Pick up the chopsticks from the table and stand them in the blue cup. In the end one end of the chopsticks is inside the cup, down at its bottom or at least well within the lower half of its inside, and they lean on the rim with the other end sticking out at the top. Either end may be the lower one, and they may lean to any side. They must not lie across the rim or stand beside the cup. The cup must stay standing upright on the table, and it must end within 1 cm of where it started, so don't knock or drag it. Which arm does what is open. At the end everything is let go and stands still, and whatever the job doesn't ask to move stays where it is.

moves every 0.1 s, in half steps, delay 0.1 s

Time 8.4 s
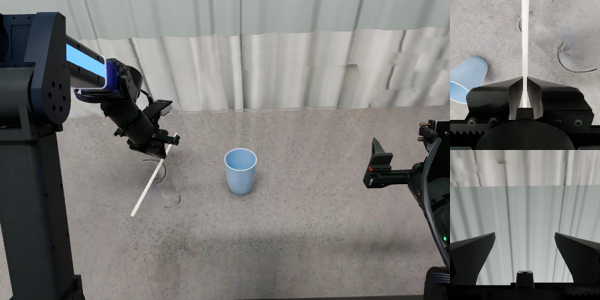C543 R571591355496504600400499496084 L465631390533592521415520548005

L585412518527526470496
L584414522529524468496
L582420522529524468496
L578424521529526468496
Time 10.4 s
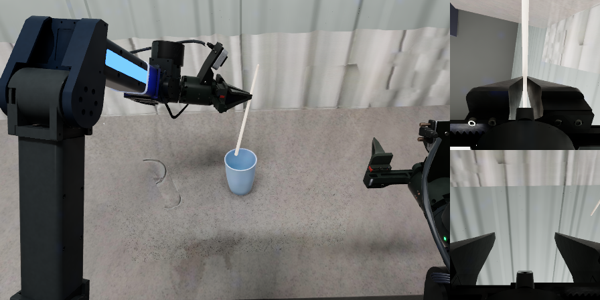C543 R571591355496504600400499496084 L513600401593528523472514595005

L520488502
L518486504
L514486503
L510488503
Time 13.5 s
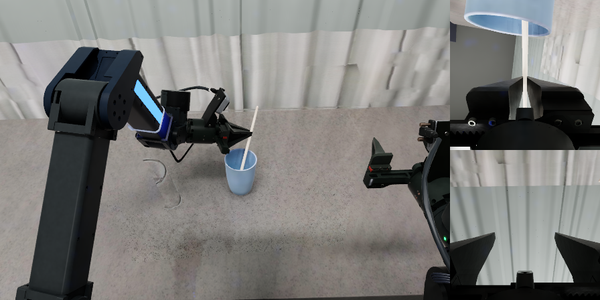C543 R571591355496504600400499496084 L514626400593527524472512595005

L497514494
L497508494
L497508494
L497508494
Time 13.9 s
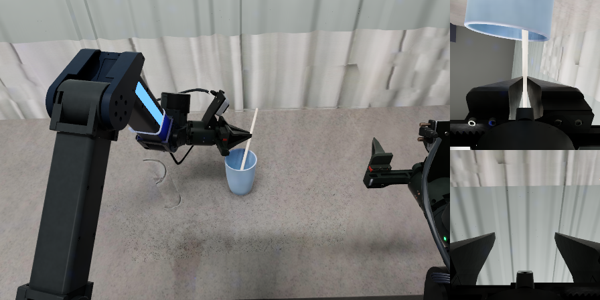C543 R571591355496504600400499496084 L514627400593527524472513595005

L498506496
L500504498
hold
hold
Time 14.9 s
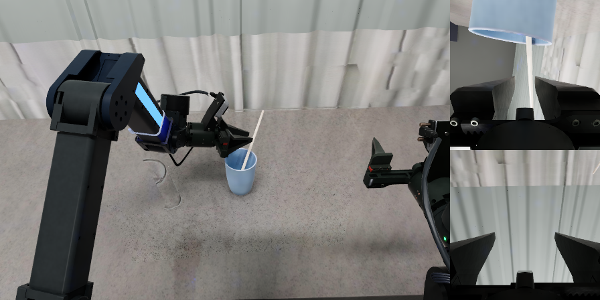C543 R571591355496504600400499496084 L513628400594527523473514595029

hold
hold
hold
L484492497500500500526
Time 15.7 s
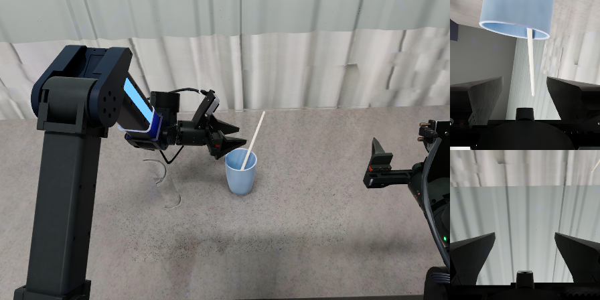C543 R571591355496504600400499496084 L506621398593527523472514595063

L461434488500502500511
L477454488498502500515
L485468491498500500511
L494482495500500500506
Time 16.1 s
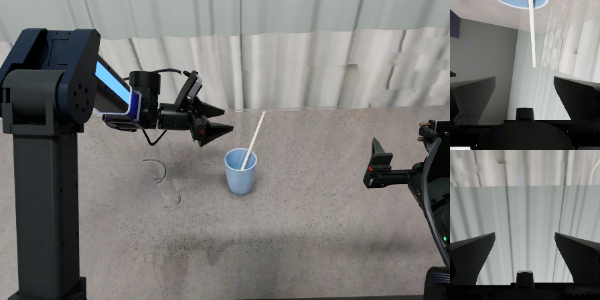C543 R571591355496504600400499496084 L500613397594527523473514595079

L498490498
L498494498
L500494498
L500494500
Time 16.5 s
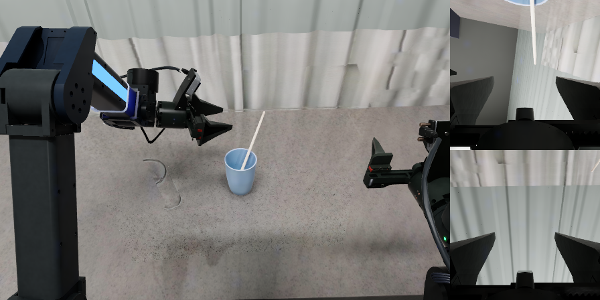C543 R571591355496504600400499496084 L500611397594527523473514595083

L500494500
L500494500
L500496500
hold
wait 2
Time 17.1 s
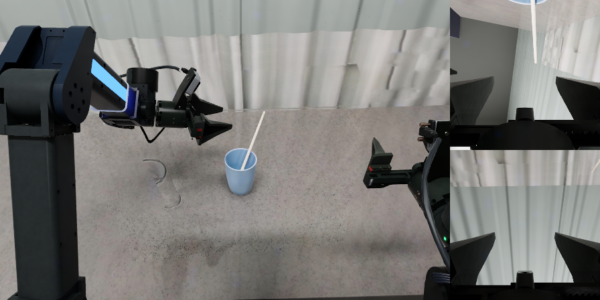C543 R571591355496504600400499496084 L500611397594527523473514595083

hold
hold
hold
hold
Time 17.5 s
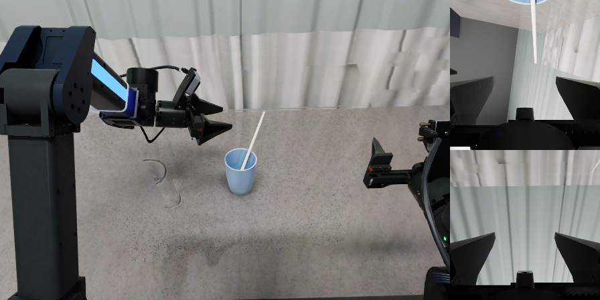C543 R571591355496504600400499496084 L500611397594527523473514595083

hold
hold
hold
hold
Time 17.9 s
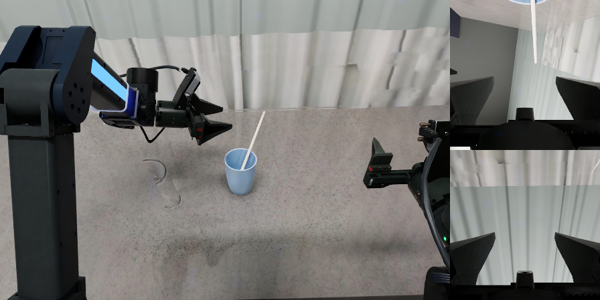C543 R571591355496504600400499496084 L500611397594527523473513595083

hold
hold
hold
hold
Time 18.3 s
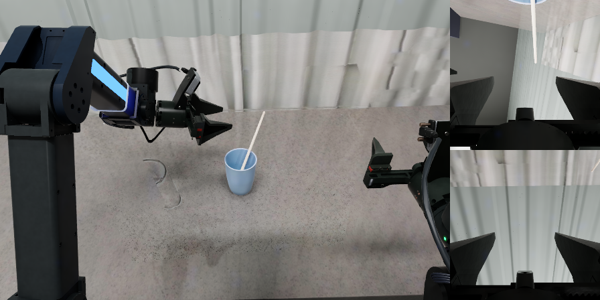C543 R571591355496504600400499496084 L500611397594527523473513595083

done
